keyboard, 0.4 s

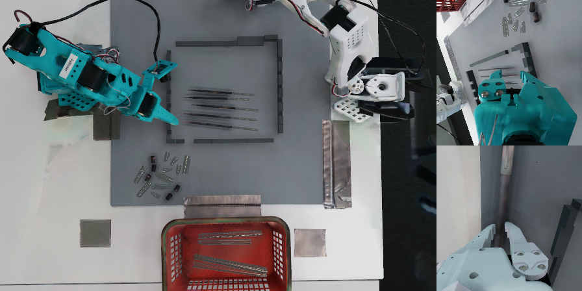R 57 847 267, -1 100 2, 9 2 -100, 9. L -100 804 55, 56 77 -31, -73 63 27, 25. Camera 865, -2 100 1, 100 2 0

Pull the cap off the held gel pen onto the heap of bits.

R> a8 r21 s19 e13 j1 x9
